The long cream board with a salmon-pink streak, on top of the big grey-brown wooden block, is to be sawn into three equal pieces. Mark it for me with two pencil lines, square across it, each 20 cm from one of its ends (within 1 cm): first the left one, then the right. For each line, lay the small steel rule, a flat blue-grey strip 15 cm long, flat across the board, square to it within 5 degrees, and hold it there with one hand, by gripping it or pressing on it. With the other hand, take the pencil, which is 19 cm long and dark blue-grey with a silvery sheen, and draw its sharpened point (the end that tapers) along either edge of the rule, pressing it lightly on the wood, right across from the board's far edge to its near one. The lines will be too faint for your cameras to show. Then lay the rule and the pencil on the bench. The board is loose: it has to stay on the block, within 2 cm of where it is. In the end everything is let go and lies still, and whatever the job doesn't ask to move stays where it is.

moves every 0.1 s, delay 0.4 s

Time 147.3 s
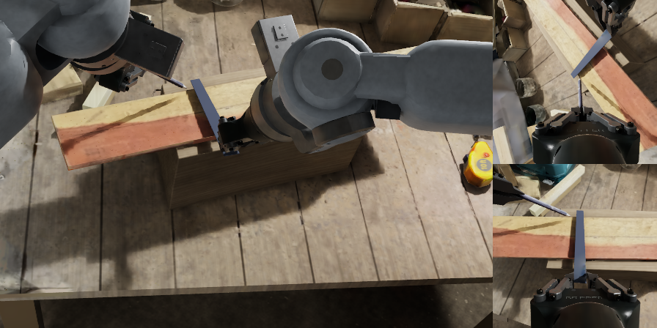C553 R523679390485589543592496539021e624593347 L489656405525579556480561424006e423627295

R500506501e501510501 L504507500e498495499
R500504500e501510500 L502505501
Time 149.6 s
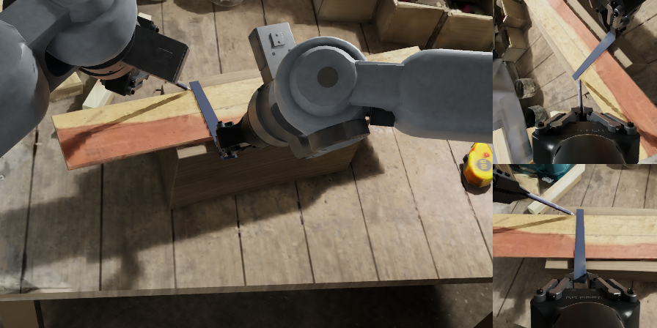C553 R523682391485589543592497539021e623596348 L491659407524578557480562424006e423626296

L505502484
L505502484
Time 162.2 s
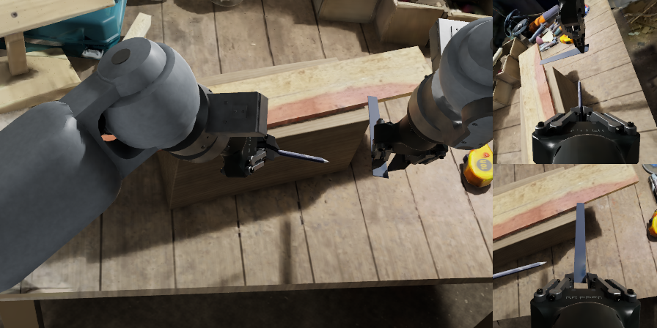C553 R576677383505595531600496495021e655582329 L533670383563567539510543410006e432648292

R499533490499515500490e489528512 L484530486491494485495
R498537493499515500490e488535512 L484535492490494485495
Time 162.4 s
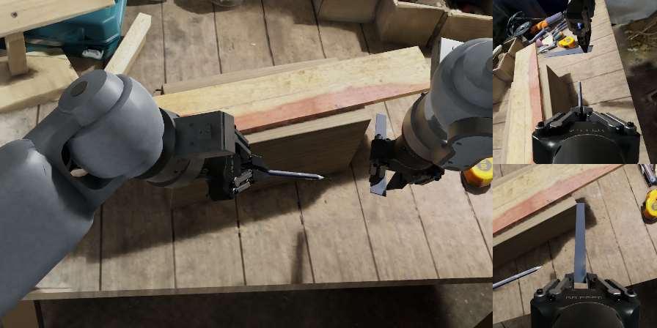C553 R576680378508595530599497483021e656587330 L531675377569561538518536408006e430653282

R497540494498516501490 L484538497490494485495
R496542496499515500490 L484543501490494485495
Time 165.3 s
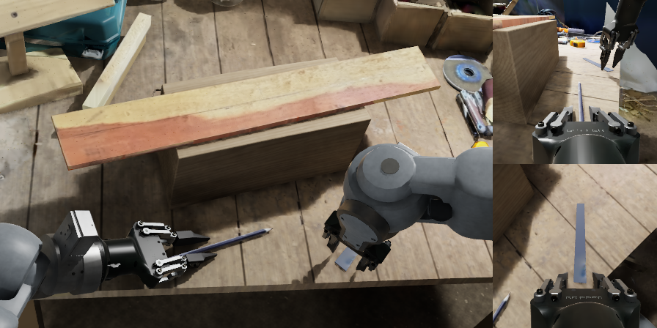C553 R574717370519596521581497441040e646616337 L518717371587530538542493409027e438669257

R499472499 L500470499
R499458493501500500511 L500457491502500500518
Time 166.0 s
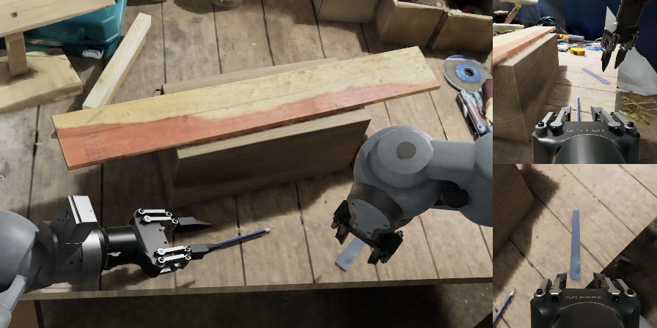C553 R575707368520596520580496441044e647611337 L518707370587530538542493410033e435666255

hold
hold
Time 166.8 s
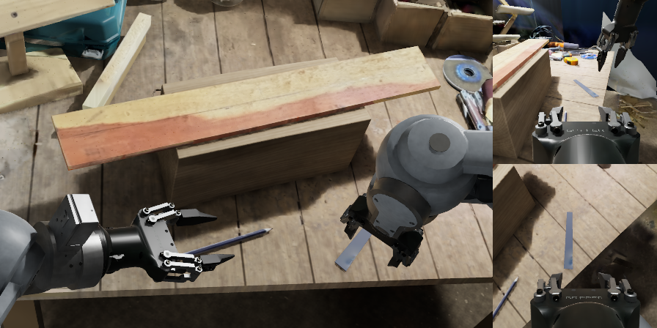C553 R575694361520596521581496441059e650604336 L520694362588530538542493409060e430662249

hold
hold
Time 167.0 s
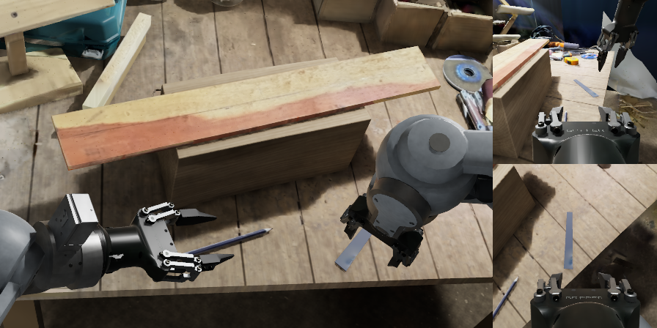C553 R575694361520596521581496441059e650603336 L520694363588530538542493409060e430662249

hold
hold
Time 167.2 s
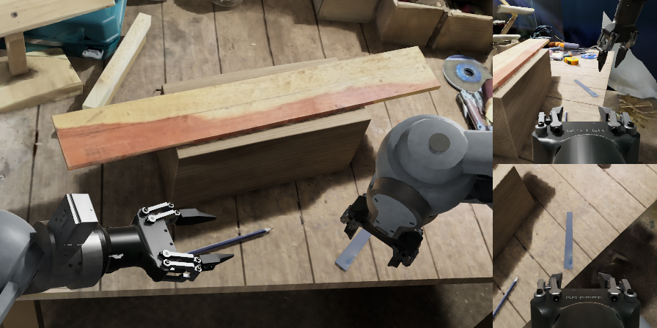C553 R575694361520596521581496441059e650603336 L520694363588530538542493409060e430662249

hold
hold
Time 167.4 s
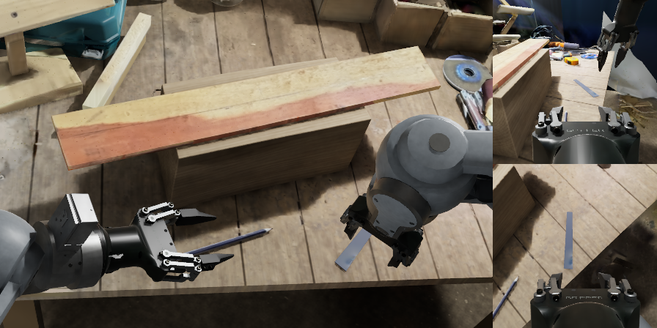C553 R575694361520596521581496441059e650603336 L520694363587530538542493409060e430662249

hold
hold
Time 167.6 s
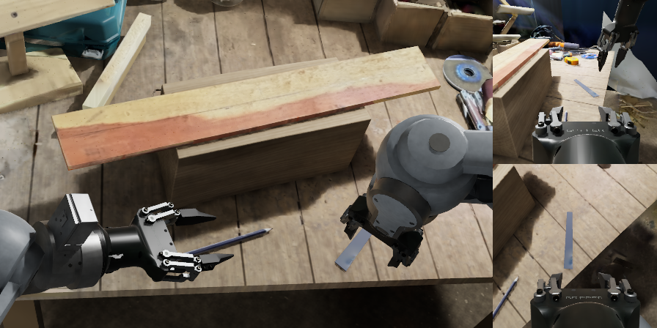C553 R575694361520596521581496441059e650603336 L520694363587530538542493409060e430662249

done
